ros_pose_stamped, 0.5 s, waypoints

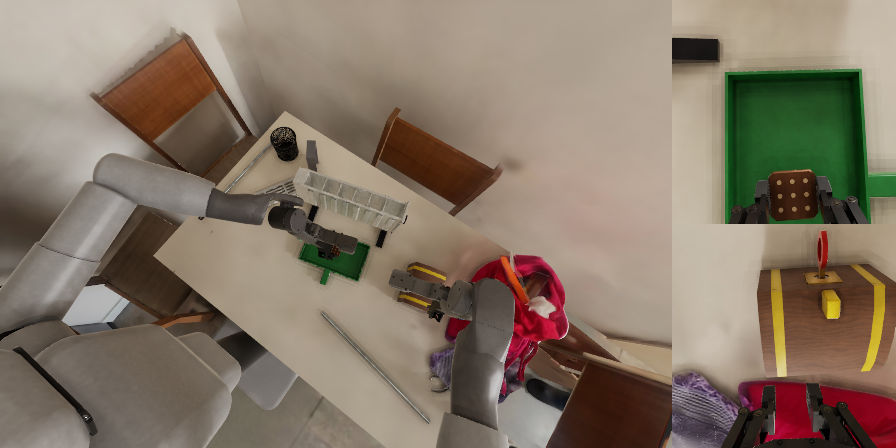R 488 -382 162, 3 -7 -100, 97 24 1, 24. L 465 -80 61, 15 -47 -87, -95 -30 0, 36. Camera 353 -161 871, 22 16 -96, 58 -81 0
right_pose: {position: {x: 0.4877, y: -0.3817, z: 0.1621}, orientation: {x: 0.615, y: 0.787, z: -0.017, w: 0.032}}
right_gripper: {position: 0.0238}
left_pose: {position: {x: 0.4655, y: -0.0802, z: 0.0610}, orientation: {x: 0.781, y: -0.571, z: 0.205, w: 0.150}}
left_gripper: {position: 0.0356}

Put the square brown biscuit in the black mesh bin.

right_pose: {position: {x: 0.4877, y: -0.3819, z: 0.1621}, orientation: {x: 0.615, y: 0.788, z: -0.018, w: 0.032}}
right_gripper: {position: 0.0235}
left_pose: {position: {x: 0.4600, y: 0.1009, z: 0.1342}, orientation: {x: 0.887, y: -0.407, z: 0.199, w: 0.083}}
left_gripper: {position: 0.0288}
